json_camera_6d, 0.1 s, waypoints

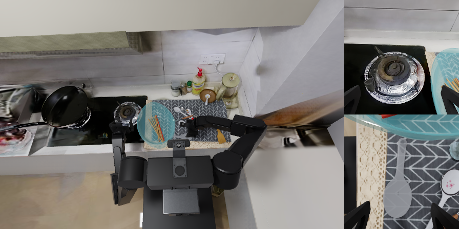R 103 119 1302, -45 41 79, 2 -88 47, 72. L -322 43 1238, -3 -64 77, 100 -7 -2, 99. Camera 1298, -2 -48 -88
{"right": {"position": [0.103, 0.119, 1.302], "rotation": [-0.891, -0.229, -0.392, 0.022, -0.885, 0.466], "gripper": 0.072}, "left": {"position": [-0.322, 0.043, 1.238], "rotation": [-0.064, -0.769, -0.636, 0.998, -0.068, -0.018], "gripper": 0.099}}

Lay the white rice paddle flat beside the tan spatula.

{"right": {"position": [0.108, 0.136, 1.325], "rotation": [-0.901, -0.230, -0.367, 0.025, -0.874, 0.486], "gripper": 0.073}, "left": {"position": [-0.321, 0.042, 1.239], "rotation": [-0.061, -0.770, -0.636, 0.998, -0.065, -0.017], "gripper": 0.099}}
